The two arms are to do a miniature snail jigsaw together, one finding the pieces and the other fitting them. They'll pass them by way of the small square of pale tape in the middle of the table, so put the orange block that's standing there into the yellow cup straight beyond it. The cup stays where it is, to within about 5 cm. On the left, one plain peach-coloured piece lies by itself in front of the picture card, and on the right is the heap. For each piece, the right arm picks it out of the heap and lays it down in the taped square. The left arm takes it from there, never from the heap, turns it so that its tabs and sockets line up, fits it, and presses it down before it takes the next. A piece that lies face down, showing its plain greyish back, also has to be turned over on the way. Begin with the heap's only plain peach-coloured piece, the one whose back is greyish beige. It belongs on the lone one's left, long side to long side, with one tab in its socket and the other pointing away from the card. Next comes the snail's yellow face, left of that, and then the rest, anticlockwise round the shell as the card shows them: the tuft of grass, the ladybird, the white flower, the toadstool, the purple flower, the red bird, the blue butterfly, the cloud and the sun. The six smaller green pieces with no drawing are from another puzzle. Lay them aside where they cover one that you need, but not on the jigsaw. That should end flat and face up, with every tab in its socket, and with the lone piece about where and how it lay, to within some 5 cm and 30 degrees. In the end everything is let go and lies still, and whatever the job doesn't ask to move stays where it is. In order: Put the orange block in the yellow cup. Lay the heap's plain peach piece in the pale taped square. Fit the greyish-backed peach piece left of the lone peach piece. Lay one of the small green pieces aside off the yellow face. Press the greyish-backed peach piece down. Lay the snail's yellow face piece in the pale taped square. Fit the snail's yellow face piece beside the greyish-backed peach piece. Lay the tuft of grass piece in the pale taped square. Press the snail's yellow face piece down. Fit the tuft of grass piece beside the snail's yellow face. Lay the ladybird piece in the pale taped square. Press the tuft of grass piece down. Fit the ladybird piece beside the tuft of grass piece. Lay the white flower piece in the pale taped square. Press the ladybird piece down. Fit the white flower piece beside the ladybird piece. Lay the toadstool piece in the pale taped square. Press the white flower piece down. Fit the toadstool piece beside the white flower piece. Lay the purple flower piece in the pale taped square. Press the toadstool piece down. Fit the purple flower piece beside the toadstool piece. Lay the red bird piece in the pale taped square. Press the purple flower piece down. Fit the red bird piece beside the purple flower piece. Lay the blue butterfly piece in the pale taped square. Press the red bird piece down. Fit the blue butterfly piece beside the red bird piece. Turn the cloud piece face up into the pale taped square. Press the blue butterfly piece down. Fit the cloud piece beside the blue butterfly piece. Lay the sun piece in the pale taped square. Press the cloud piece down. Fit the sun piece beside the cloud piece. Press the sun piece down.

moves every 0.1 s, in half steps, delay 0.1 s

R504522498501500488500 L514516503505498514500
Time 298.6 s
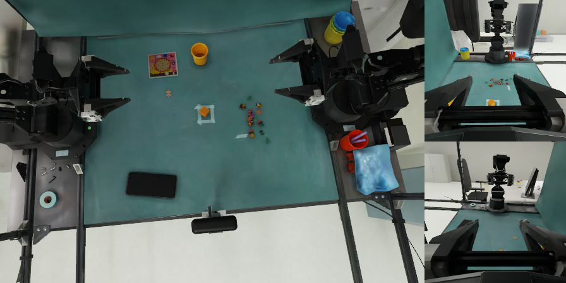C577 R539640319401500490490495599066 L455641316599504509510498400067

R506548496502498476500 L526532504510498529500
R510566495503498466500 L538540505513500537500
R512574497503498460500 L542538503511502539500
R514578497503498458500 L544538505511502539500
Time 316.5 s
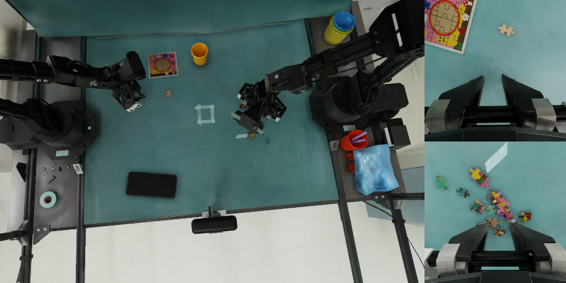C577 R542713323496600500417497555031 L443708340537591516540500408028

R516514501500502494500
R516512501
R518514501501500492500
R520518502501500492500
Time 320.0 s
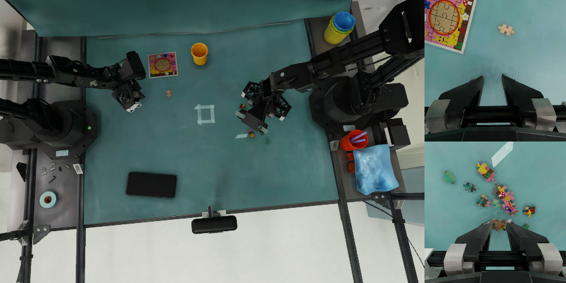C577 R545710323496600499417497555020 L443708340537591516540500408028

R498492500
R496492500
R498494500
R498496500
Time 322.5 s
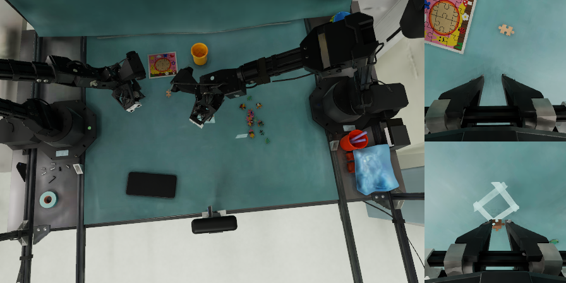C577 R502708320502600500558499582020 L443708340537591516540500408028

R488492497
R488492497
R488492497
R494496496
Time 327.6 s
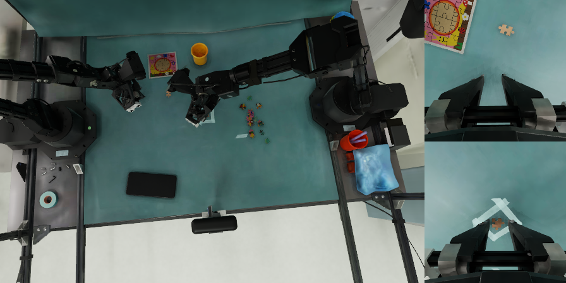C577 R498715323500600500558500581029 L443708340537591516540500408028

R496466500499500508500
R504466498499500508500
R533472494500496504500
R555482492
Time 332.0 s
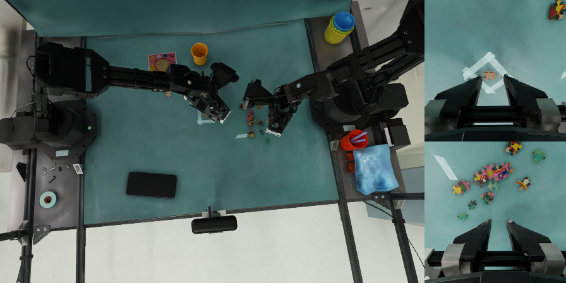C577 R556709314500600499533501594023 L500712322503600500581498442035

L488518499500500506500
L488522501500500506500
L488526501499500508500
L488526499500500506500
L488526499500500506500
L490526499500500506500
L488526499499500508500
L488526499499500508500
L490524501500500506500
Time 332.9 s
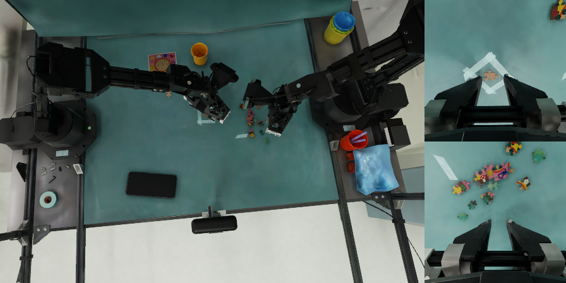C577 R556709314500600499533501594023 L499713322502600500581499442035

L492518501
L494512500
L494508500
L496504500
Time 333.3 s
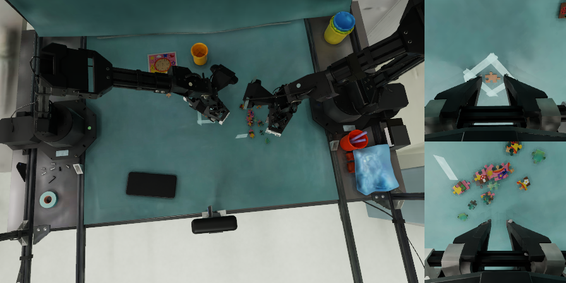C577 R556709314500600499533501594023 L499715322500600500581500442035

L496504500
L496506498
L496504500
L496506500
L496504500
L496506500
hold
L496504500
L496504500
L496504500
L496504500
L496504500
L498500500
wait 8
L498502500500500500485
L498502500500500500485
L500500500500500500491
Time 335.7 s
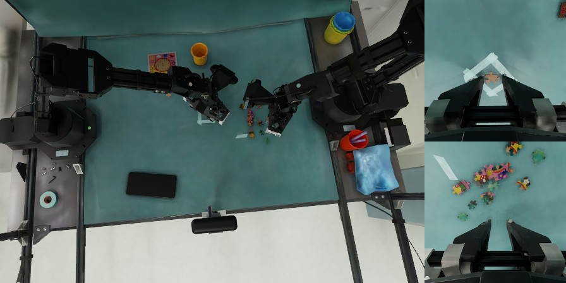C577 R556709314500600499533501594023 L498715322500600500581500442026

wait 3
L502494500500500498506
L504484500500500496500
L506478502500498494500
L510468503501498492500
L502464504501502492500
L497458508501504492500
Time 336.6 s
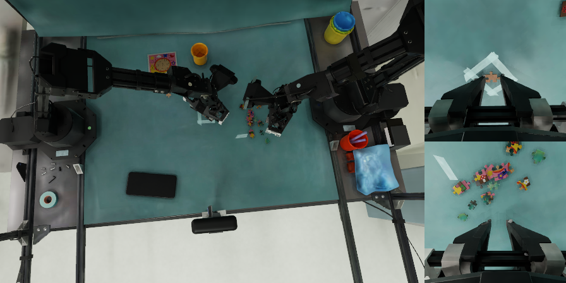C577 R556709314500600499533501594023 L498715322500600500581500442024

L479462518500520494500
L464466525500534494500
L453472537500540494500
L449474540502540494500
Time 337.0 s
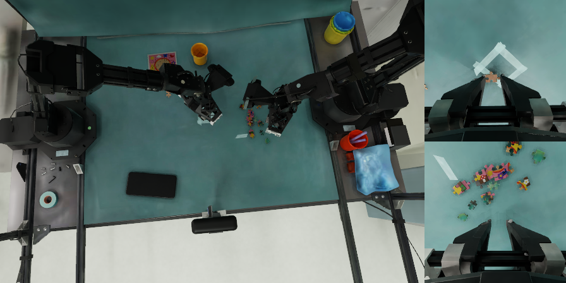C577 R556709314500600499533501594023 L492713323499600499570500429024

L445476540502540494500
L445478540502540494500
L445478540500540494500
L445480542500542494500
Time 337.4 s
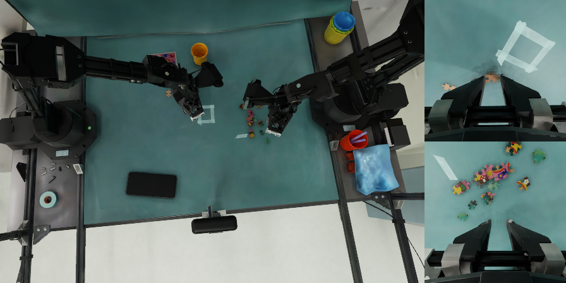C577 R556709314500600499533501594023 L481712329499600500548500412024

L441482542500540496500
L439482539500540496500
L437486539500540496500
L437490539500540496500
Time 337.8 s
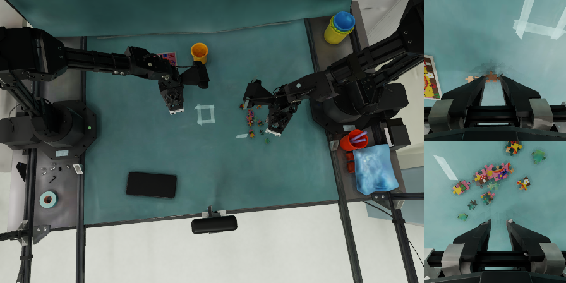C577 R556709314500600499533501594023 L468711335498600499518500402024

L445496536500526496500
L451502532500512496500
L472508524
L489512515
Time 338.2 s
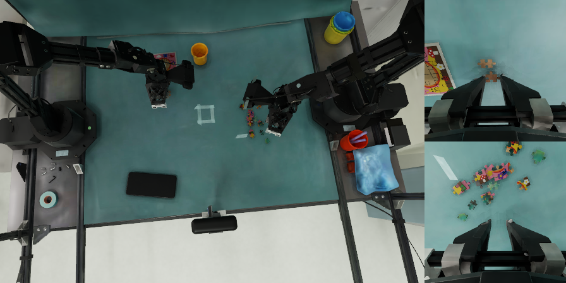C577 R556709314500600499533501594023 L459712340498600499505499400024

L499506508
L504502506
L502500504
L502500504
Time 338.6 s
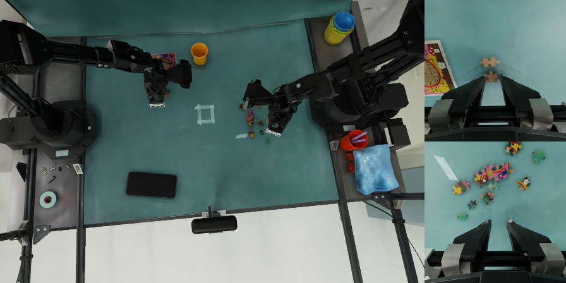C577 R556709314500600499533501594023 L459713340499600500505500400024

L504500504
L502500504
hold
hold
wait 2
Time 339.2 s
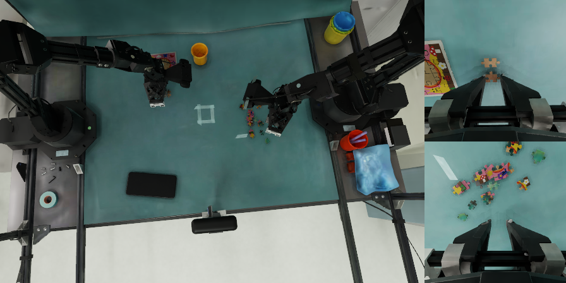C577 R556709314500600499533501594023 L459713341500600500505500400024

hold
R478502498 L504498502502498496500
R458504497 L504500504502500494500
R444504496 L502500504
R442504496 L500500502
R458508497 L500500500
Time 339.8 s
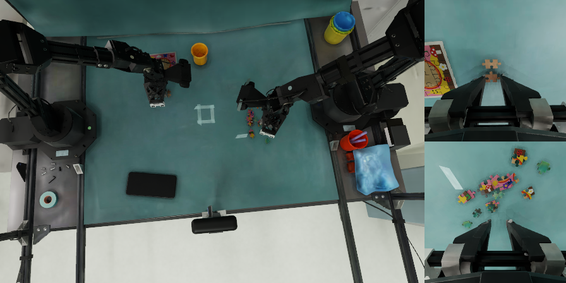C577 R550710313501600500533500594023 L459714341501600500505500400024

R472512500 L500502498500500500500
R482506501 L498504498
R486500501 L498504498500500502500
R488496503 L496510498500500504500
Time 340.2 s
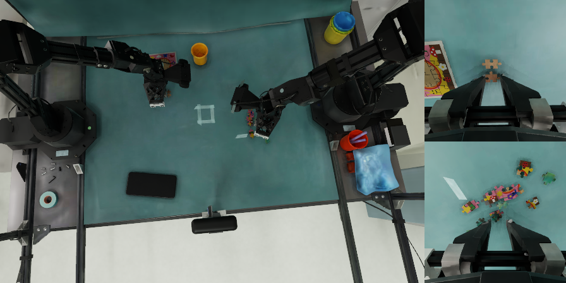C577 R547712313501600500534500594023 L459714341502600500505500400024

R488494501 L494516496498500506500
R488494501 L496510496
R490496501 L498508498
R496498502 L496508498
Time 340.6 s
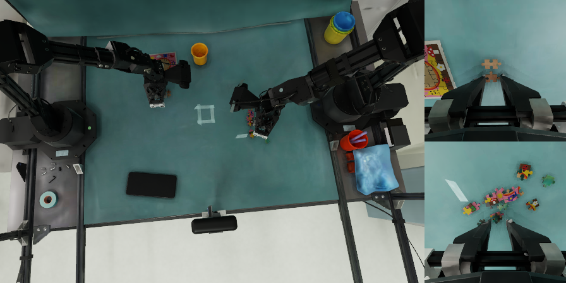C577 R546712313500600500533500594023 L458715341501600500505500400024

L498508498
L496508498
L496508498
L498508498
L498508498
L498508498
L496508498
L498508498
L498508498
L496508498
L498508498
R498508498 L498506498
R498516498 L498502498500500502500
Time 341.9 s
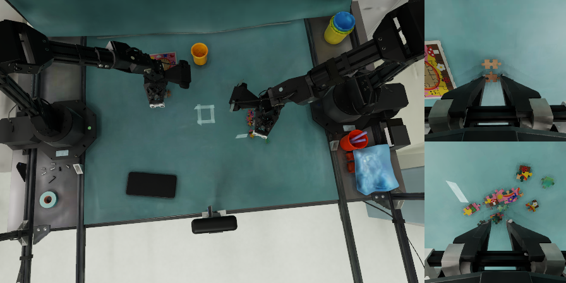C577 R546712313500600499533501594023 L458715341501600500505500400024

R500520498 L502498500
R504522498 L502494500500500498500
R508518499 L510494499
R508512499 L514494499500500500500
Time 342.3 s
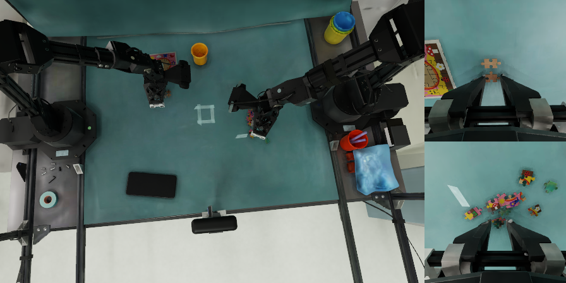C577 R544714313498600499533502594023 L458715341500600500505500400024

R510508499 L516494501
R514510501 L520496500
R512510501 L516498499
R512510499 L512498499
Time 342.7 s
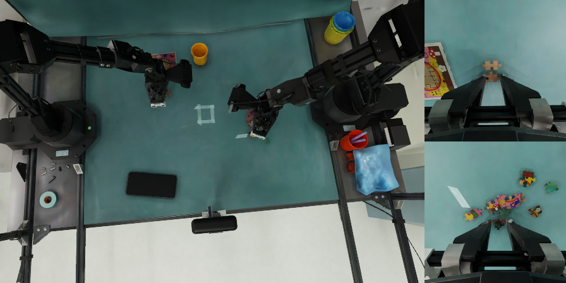C577 R544714313498600499533502594023 L459715341500600500505500400024

R512508499 L510496499
R508504499 L510496499
R506504500 L510498499
L510498499
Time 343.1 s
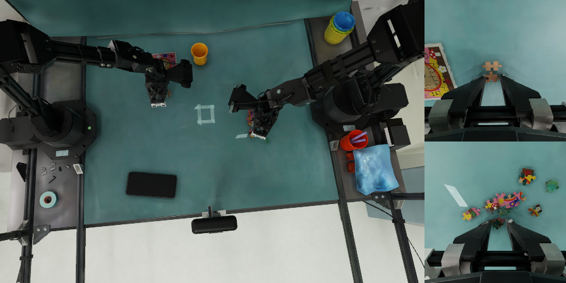C577 R545715313499600499533501594023 L460715342500600500505500400024

L508498497
L504498496
L504498498
hold
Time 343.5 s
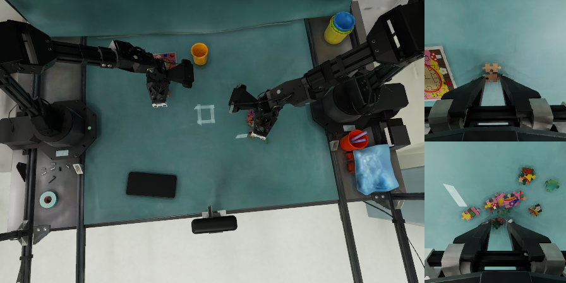C577 R546715313500600499534501594023 L461715341500600500505500400024

hold
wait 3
R500500500502500500487
R500500500502500500487
R498498500500498500493
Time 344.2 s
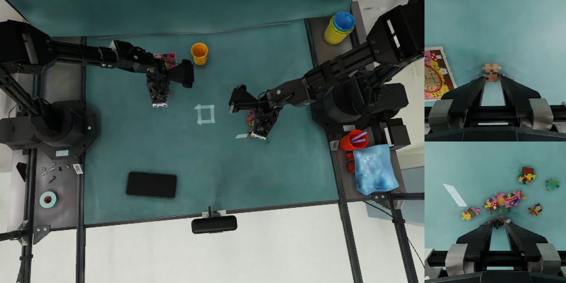C577 R546715313500600500534500594017 L461714341500600500505500400024

R500500500500498500495
R500500500500500500495
R500500502500500500495
R500492502500500500505 L502500498
R498486502 L502500498
R498474500
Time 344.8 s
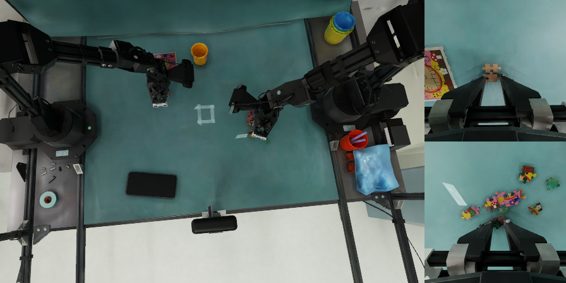C577 R546715313501600500534500594016 L461714341500600500505500400024

R494462500
R492460499
R486460497
R486472497
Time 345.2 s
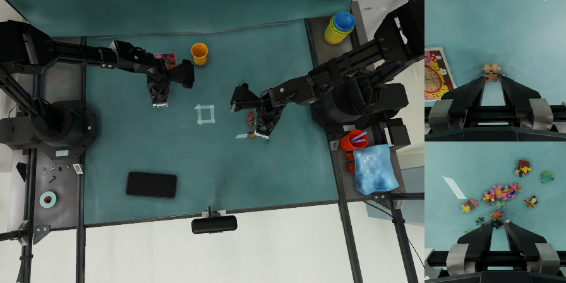C577 R548711313502600500534499594016 L461714341500600500505500400024

R486482497
R486488499
R486488499
R486488499
R486488497
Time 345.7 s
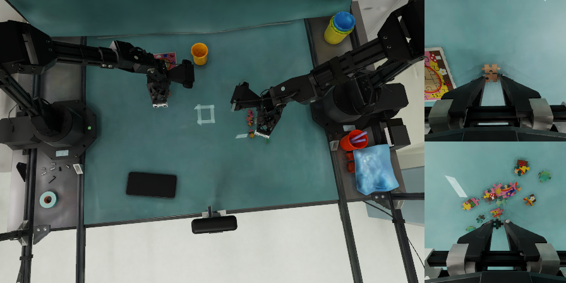C577 R548709313502600500534499594016 L461714341500600500505500400024

R490490499
R494494500
R496498500
hold
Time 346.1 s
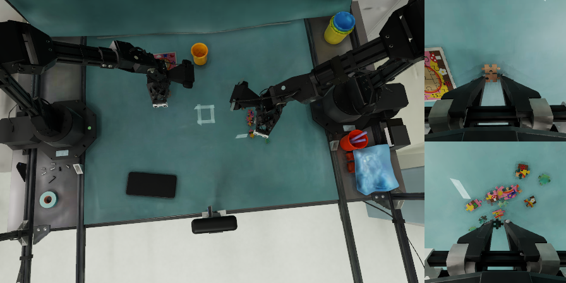C577 R546708313500600500534500594016 L461714341500600500505500400024

hold
hold
R516506501500498504500 L502498500500500500514
R532512502500496506500 L500500500500500500506
R542520505500496504500
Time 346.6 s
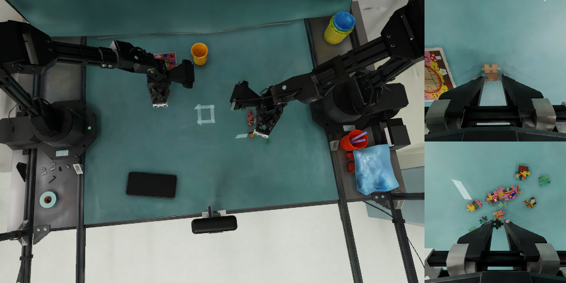C577 R546708313498600499533501594016 L461714341500600500505500400030

R544528503500496502500
R534528501
R524528502
R520522502
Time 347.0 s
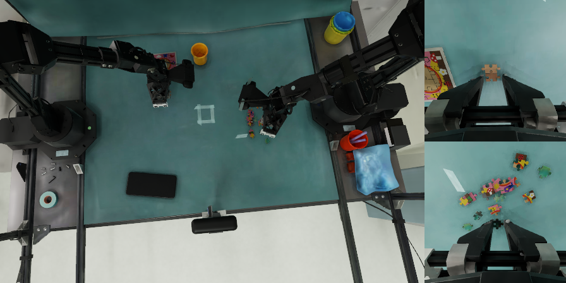C577 R550711314494600499532503595016 L461714341500600500505500400030

R520520502500498494500
R522520502501498490500
R522520502501500490500
R522520502503500490500
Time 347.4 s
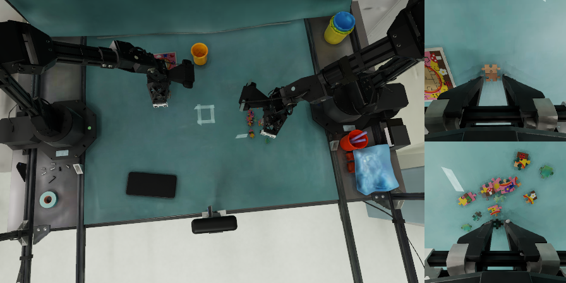C577 R551712314494600499531503595016 L461714341500600500505500400030

R522520504503502490500
R522518504503500490500
R522518502501502490500
R520516502501502492500
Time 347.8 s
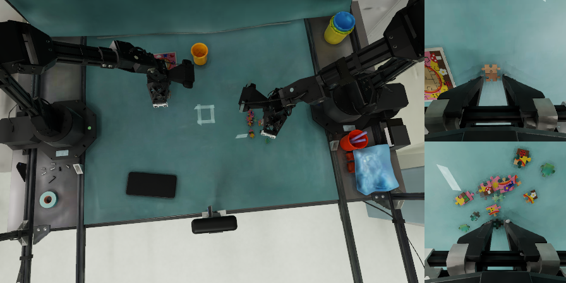C577 R552714314497600499531502595016 L461714341500600500505500400030

R520514502501502492500
R518514501500502494500
R516512501500502494500
R518512501500500494500
R518512501500500494500
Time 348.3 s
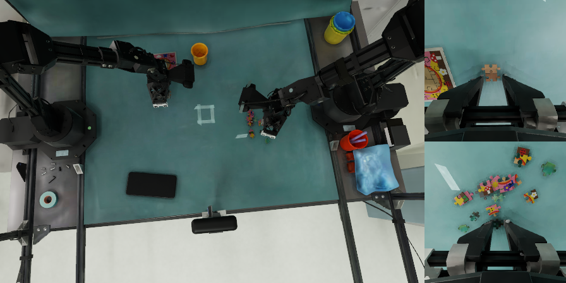C577 R552714314497600499531501595016 L461714341500600500505500400030

R514510503
R508506501
R504502500
hold
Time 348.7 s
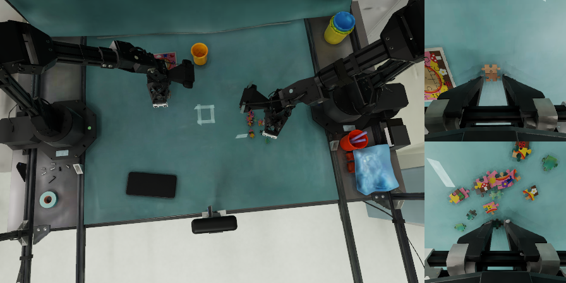C577 R554715314499600499531501595016 L461714341500600500505500400030

hold
hold
R500500500500500500514
R500500500500500500508
hold
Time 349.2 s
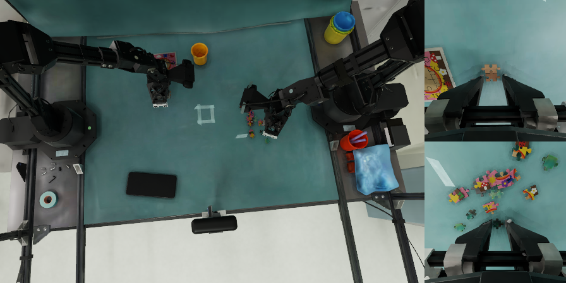C577 R554715314500600499531501595023 L461714341500600500505500400030

hold
hold
hold
hold
R496492498500502504500 L500498500500500500477
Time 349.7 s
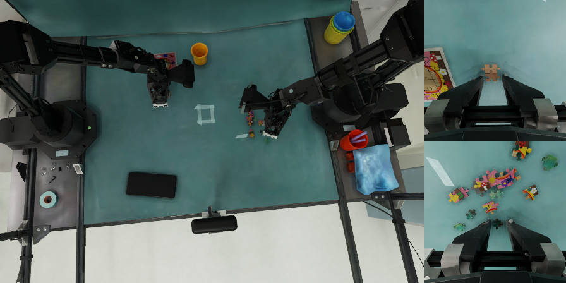C577 R554716314500600500531501595024 L461714341500600500505500400030

R490484497499500508500 L502496500500500500477
R484476497497500510500 L502498500500500500488
R480470496497502514500
R480472496499496510510
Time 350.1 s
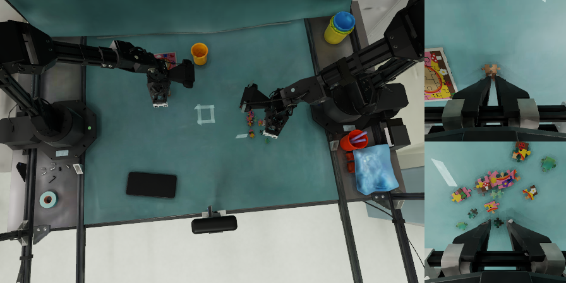C577 R553714314497600499531502595024 L461714341500600500505500400004

R482478499500490504510
R478482500502478500505 L498506500
R468484500502468500500 L494514498500500504500
R466488501502466498500 L494512498
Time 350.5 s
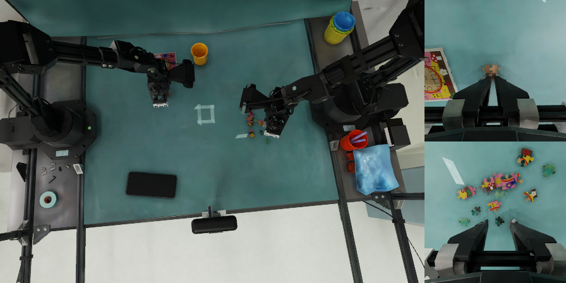C577 R552711314497600499521502598033 L461715341500600500506500400004

R468490502502464498500 L494508498
R468492504502468498500 L494508498
R467494506502470498500 L496506498
R469500506500482500500 L496508498
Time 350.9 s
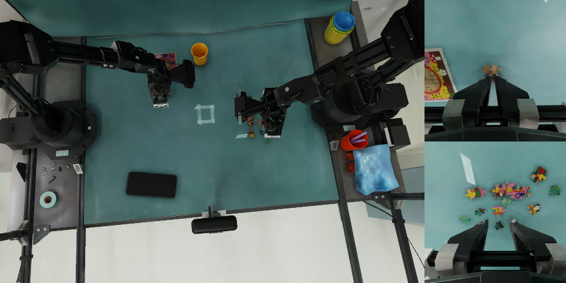C577 R549711313500600500498500600033 L461715341500600500506500400004

R476504504 L496506498
R480502502 L496506498
R480496500 L494506498
R482494503 L496506498
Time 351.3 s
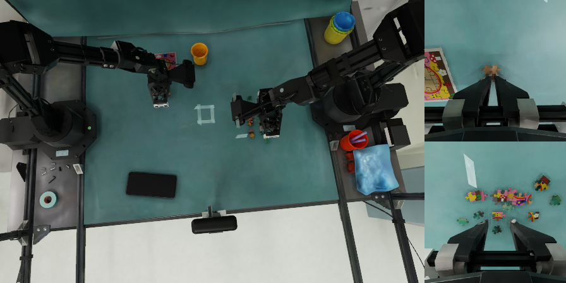C577 R548712314502600500491500600033 L461715341499600500506500400004

R482492503 L494506498
R482494503 L496506498
R484492501 L496506498
R488494501 L496506498
R492496501 L496506498
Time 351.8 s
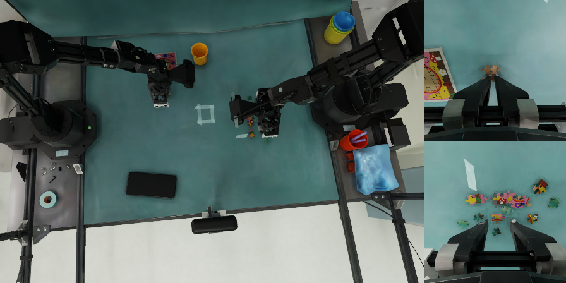C577 R546712314500600500492500600033 L461715341499600500506500400004

R494496500 L496506498
L496506498
L496506498
L496506498
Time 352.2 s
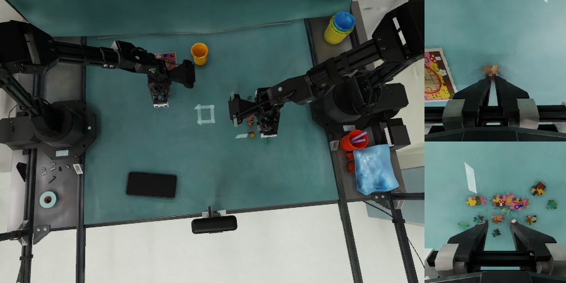C577 R545712314500600500492500600033 L461715341499600500506500400004

L496506498
R498506500500502504500 L500498498500502498500
R494514500499502508500 L502490500500500496500
R500516498 L506482502502502494500
R512516501500502498500 L508474503503500492500
R518514501 L500472502503498490527
